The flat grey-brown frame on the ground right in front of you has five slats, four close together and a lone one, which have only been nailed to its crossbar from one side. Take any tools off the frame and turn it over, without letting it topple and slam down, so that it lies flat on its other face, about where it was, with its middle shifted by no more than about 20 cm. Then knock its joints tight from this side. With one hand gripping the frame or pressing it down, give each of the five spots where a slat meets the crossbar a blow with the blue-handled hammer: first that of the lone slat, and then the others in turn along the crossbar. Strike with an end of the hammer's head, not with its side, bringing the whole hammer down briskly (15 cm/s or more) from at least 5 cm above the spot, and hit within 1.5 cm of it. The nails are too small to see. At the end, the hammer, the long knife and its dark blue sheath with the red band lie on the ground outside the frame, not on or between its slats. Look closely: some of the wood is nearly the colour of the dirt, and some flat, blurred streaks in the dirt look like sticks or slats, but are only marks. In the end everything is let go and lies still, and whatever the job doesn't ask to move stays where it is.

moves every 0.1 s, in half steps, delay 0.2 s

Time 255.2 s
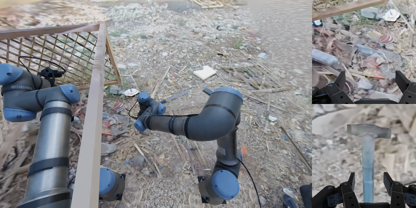C549 R477724388500600500403500525053 L374631372501587549600499500088

R500538500
R502524498
R500516500
R502510498
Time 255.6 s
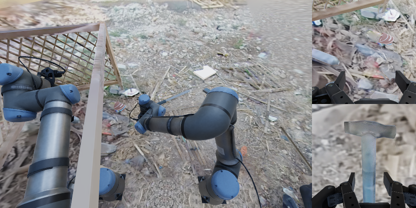C549 R477728388500600500403500525053 L374631372501587549600499500088

R500508500500498500460
R500506500500498500460
R500504500500500500460
R502504498500500500462
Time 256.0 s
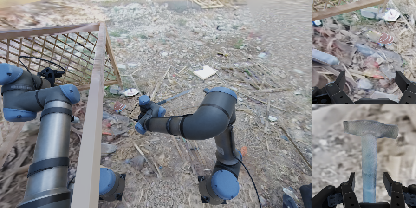C549 R477729388500600500403500524038 L374631372501587549600499500088

R502474498500500500475
R500444498500500500475
R498402500500500500475
R498384502
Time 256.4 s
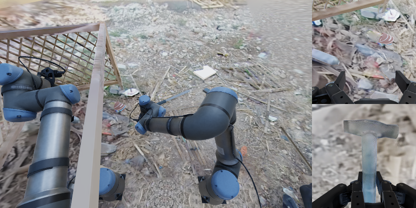C549 R478725388500600500403500524026 L374631372501587549600499500088

R498418502
R498464502
hold
hold
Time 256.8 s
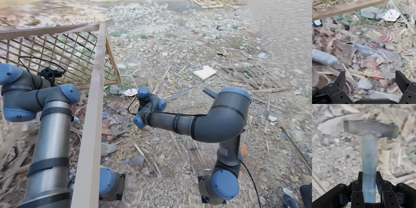C549 R477711388500600500403500524026 L374631372501587549600499500088

R507502509500504500490
R530504529500516500490
R568506557500534500490
R608510584500554500490
R650514602498570500490
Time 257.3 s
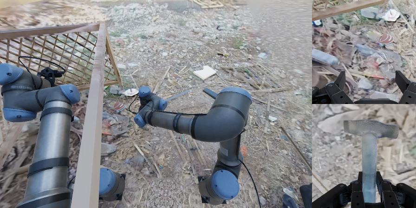C549 R482711393500600500406500533026 L374631372501587549600499500088

R687516614498584500490
R721518613500594500490
R751520606500602500490
R780522590500612500490
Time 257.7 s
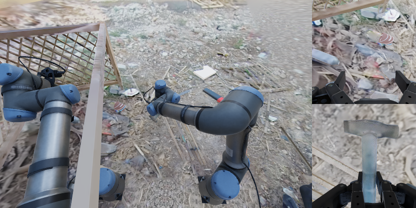C549 R520714415500600500440500580026 L374631372501587549600499500088

R797522568500616500490
R808522538498620500490
R812522510498620500490
R809522481500620500490
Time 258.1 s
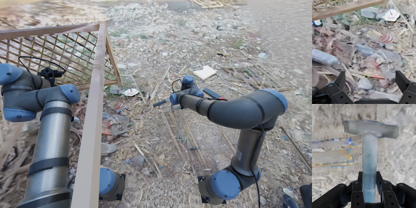C549 R568717426500600500500500600026 L374631372501587549600499500088

R796522455500616500490
R778520432500610500490
R750518415498602500490
R715518406500592500490
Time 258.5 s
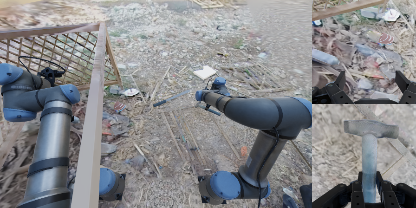C549 R628720418500600500574500567026 L374631372501587549600499500088

R682516407500580500490
R645514415500564500490
R603510433500548502490
R559508457500528502490
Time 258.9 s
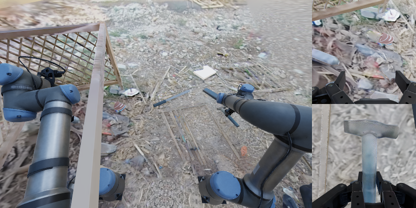C549 R661723402500600500597500525026 L374631372501587549600499500088

R523504481500512500490
R505504497
hold
hold
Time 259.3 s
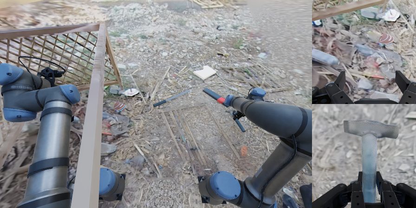C549 R666723398500600500599500516026 L374631372501587549600499500088

hold
R500512500
R500520500
R498528498
R498528498
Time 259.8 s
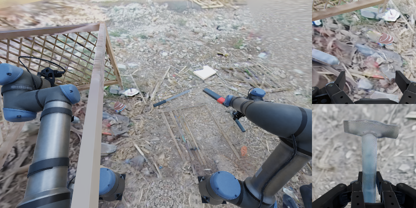C549 R666725399500600500599500516026 L374631372501587549600499500088

R498522498
R500516500
R500508500500500502518
R500504500500500502518
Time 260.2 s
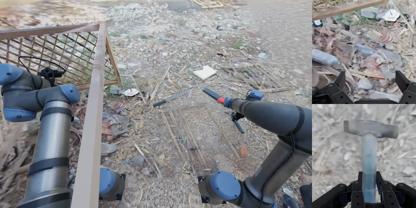C549 R666729399500600500599500516026 L374631372501587549600499500088

R500466500500500500518
R500430498498500500513
R500400500500500500481
R500398500500500500480
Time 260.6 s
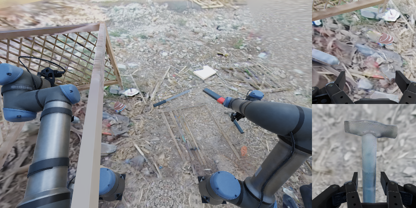C549 R666724398500600500599500516043 L374631372501587549600499500088

R500434500500500500480
R500470500500500500493
hold
hold
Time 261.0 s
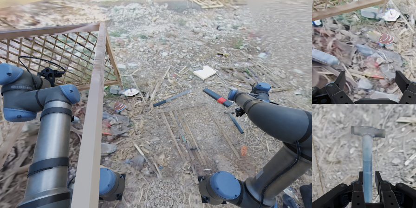C549 R666711398500600500599500516023 L374631372501587549600499500088

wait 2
R485502504
R442508521
R382514540
R324520554500496500500
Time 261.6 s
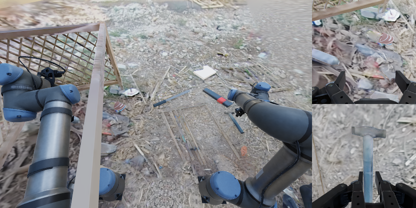C549 R660712401500600500599500516024 L374631372501587549600499500088

R280524551
R249528538500494500500
R233530513500494500500
R235530489502494500500
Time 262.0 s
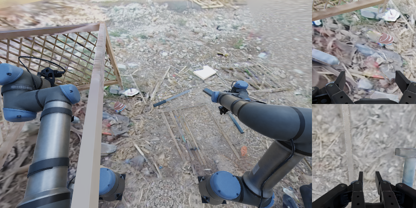C549 R625716409500600499598500518024 L374631372501587549600499500088

R248528465502494500500
R279526452
R317522443500496500500
R364518449
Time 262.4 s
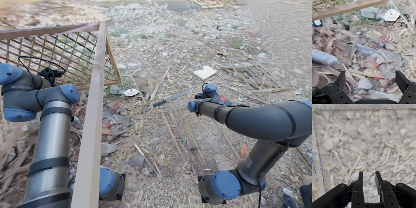C549 R579722404500600500597500522024 L374631372501587549600499500088

R418510465500496500500
R466504485
R492500497
hold
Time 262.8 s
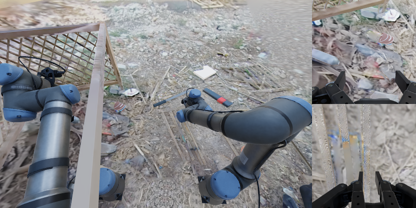C549 R561724397500600500597500524024 L374631372501587549600499500088

hold
hold
R500500500 L500500500500500500460
R500504500 L500500500500500500460
R500506500 L500500500500500500460
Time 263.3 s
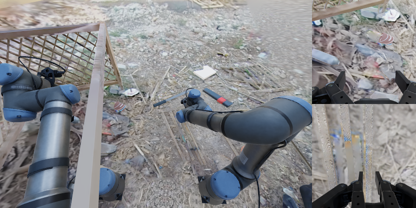C549 R561724397500600500597500524024 L374631372501587549600499500077

R500506500 L500500500500500500460
R500508500 L500500500500500500472
R500508500 L500500500500500500480
R500508498
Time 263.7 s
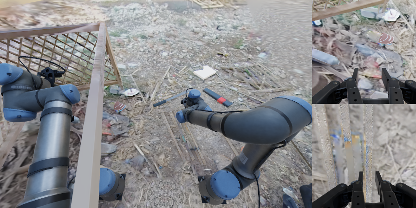C549 R561725397499600500597500524024 L374631372501587549600499500028

R500506498
R500508498
R502508500
R502510498
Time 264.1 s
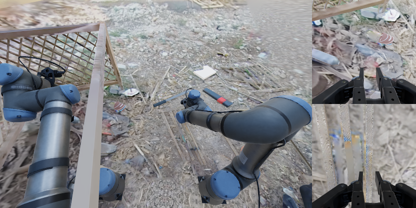C549 R560725397499600500597500524024 L374631372501587549600499500024

R502508498
R502508498
R500506500
R502508500
